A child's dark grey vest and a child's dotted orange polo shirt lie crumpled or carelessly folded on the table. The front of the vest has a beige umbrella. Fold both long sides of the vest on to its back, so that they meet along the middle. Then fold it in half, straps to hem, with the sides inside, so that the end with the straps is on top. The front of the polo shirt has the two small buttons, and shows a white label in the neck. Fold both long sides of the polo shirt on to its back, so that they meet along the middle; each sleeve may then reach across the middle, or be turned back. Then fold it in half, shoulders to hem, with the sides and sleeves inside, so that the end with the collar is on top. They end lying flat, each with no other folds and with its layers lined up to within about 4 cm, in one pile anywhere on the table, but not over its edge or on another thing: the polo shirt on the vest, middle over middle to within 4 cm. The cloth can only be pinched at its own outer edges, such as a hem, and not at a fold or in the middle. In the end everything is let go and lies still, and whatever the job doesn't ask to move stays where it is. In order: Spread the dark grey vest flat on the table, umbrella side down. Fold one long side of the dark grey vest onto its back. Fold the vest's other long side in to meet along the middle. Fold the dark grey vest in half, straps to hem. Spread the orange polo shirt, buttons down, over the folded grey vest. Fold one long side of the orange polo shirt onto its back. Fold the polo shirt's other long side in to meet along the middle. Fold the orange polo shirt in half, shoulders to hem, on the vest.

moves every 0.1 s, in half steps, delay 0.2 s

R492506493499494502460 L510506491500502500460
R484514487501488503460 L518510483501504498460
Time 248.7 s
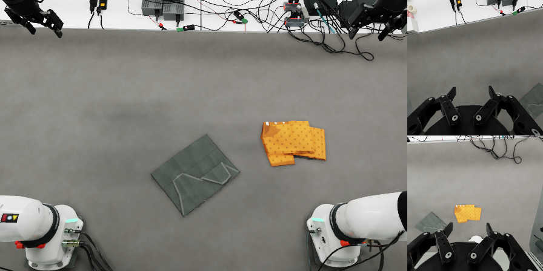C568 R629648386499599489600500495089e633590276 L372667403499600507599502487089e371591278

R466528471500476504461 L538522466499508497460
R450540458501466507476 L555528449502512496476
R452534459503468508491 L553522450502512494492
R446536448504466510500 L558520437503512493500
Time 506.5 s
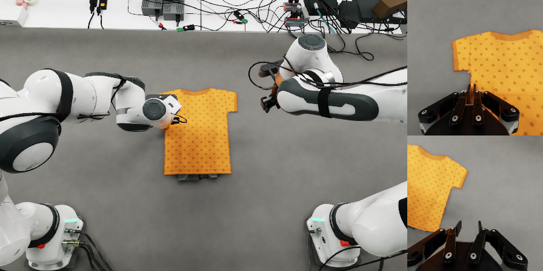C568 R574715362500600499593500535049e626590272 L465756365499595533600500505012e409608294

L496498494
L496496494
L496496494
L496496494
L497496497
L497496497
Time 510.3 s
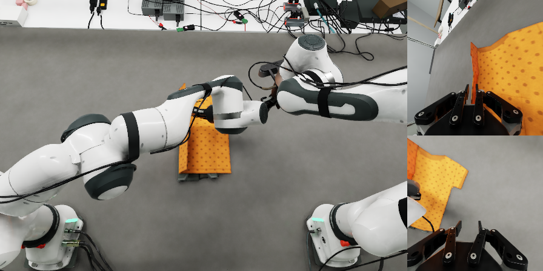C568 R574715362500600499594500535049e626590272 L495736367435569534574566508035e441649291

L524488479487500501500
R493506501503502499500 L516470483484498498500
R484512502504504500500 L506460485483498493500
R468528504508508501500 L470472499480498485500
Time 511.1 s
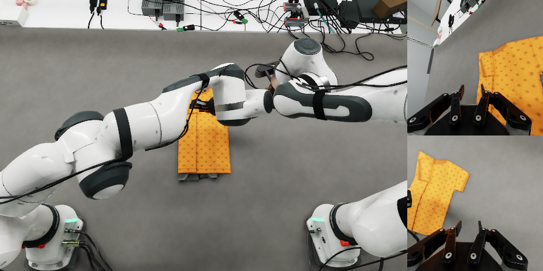C568 R568719363498600503595501532049e624590275 L495724370440574532579561507050e437640291

R457542506514514497500 L407516490475498471500
R455546505515514495500 L403516489474498468500
R453548505515514495500 L404512487474498468500
R448548505514512497500 L405510489475500466500
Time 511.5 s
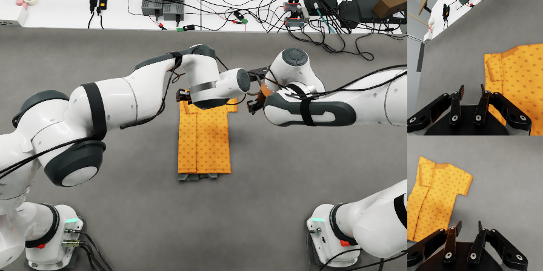C568 R561725364497600508596501526049e619592279 L481722375449582526586551506050e425623293

R461536506512510496500 L431510485478500474500
R459534509512510496500 L434508486479502472500
R455534514514510497500 L437508490479502472500
R448538518516512498500 L432508496479502468500
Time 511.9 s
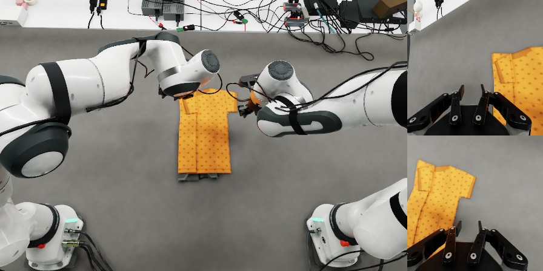C568 R554732364497599514598500521049e614594283 L467721378459589519591540505050e412611293

R457532515512510498500 L446508495483500474500
R459536516512510498500 L441504502483500472500
R458536519513510499500 L441500502482500469500
R455540521517512500500 L435498506482502465500
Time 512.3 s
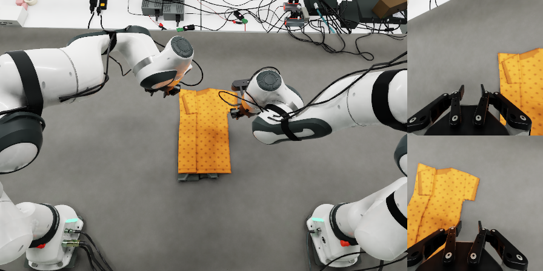C568 R548737364498598518599499516049e609597286 L456720380469594514595530505050e403604292

R463532517513510499500 L449500503486502471500
R464532514513510499500 L448498505487502473500
R468528515511508500500 L458498502489502474500
R472524517513508501500 L467500502489502474500
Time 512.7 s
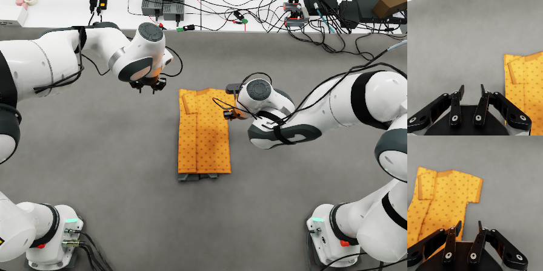C568 R542743365498597524599499511049e604600289 L445719383481598508598519505050e395600291

R474522515511506500500 L470500505490502477500
R479518515511506500500 L476500505491502479500
R482514512509504499500 L488500504492502482500
R485510511509504499500 L495500502494504483500
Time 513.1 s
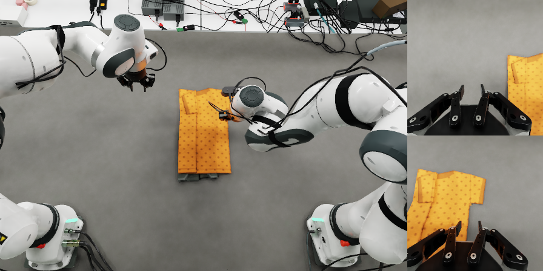C568 R538746366498596527600500507049e599603290 L438718385489599504599511506049e390598290

R487508510507504499500 L499502502493504484500
R489508511507504499500 L499502502493504484500
R489508511507504499500 L498502504495504485500
R489508511507504499500 L496502505495502485500
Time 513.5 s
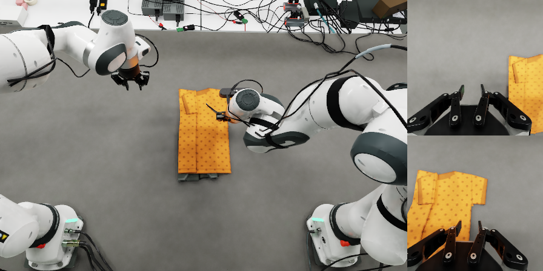C568 R536748366498596529600500506049e596604290 L435718385493600502600507506049e388597289

R489508511506502500500 L498500504495502485500
R492504510506502500500 L504500502496504488500
R496502509 L508502501497504490500
R499500508 L513502499497504490500
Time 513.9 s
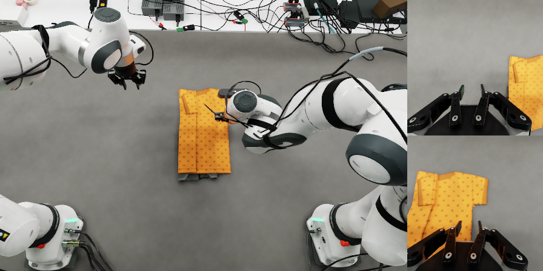C568 R535749367498595530600500504049e595605290 L432717386496600501600504507049e387597289

R500500506 L515504500497504490500
R498500506 L515504500497504490500
R498500506 L515504500497504490500
R498500504 L513504501499504493500
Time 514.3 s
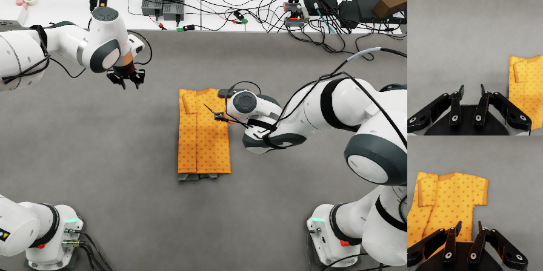C568 R535749367498595531600500504049e594606290 L432717386497600500600503507049e387597289

L508502501
L506502502
L504502502
hold
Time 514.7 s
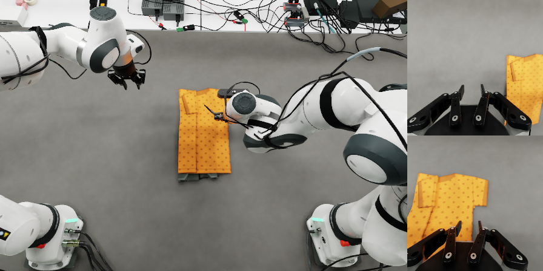C568 R535749368499595532600500504049e594606291 L434717386500600500600500505049e387597289

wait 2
R501512498
R503520499
R503528499
R502528501
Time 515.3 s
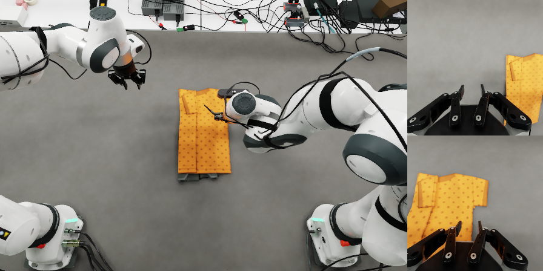C568 R535750368499595533600500504049e594606291 L434717386500600500600500505049e387597289

R500522500
R499518502
R497516501
R497516501
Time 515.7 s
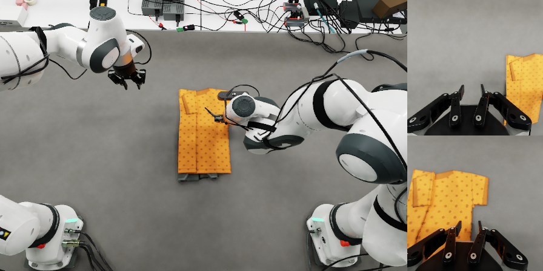C568 R535753367499595532600500504049e592608292 L434717386500600500600500505049e387597289

R499518502
R499512502
R499508502
hold
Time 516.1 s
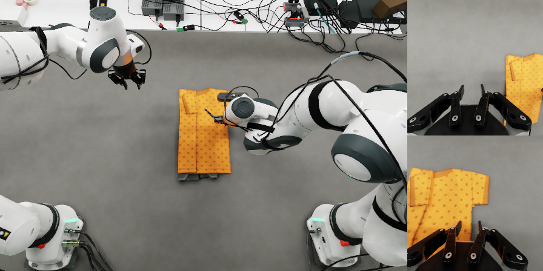C568 R535756367499595532600500504049e590609292 L434717386500600500600500505049e387597290

hold
R500498500500500500460
R500500500500500500460
R500500500500500500460
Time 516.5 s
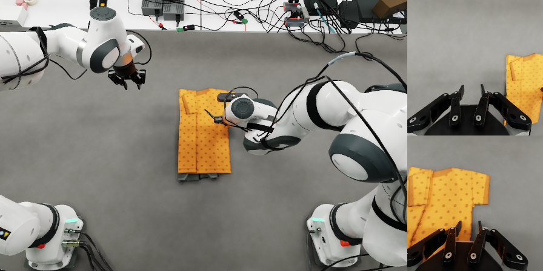C568 R535756368499595532600500504048e590610293 L434718386500600500600500505049e387597290

R500500500500500500467
R500500500500500500482
R500500500500500500488
R500500500500500500488
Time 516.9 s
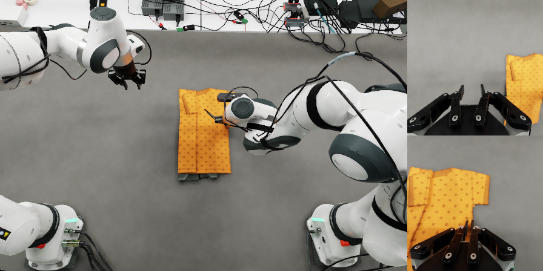C568 R535756368499595532600500504011e590610293 L434718386500600500600500505049e387597290

R500500500500500500488
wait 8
R498488499500500496490
R498476499500500494490
R494452500500500483490
R491430496500500474490
R481414492500500468490
R471406486498498462490
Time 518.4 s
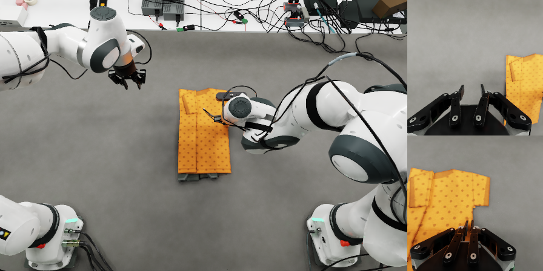C568 R534754369504594534600494503011e589609291 L434718386500600500600500505049e387597290

R462412482496498462490
R456422480495498459490
R446440480492500460490
R437456479491500459490
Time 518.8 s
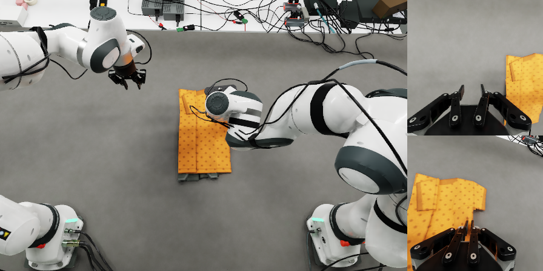C568 R529740370522590538597476503011e588608287 L434718386500600500600500505049e387597290

R430482482490500461490
R422500484488500461490
R424520484487500462490
R424530484486502464490
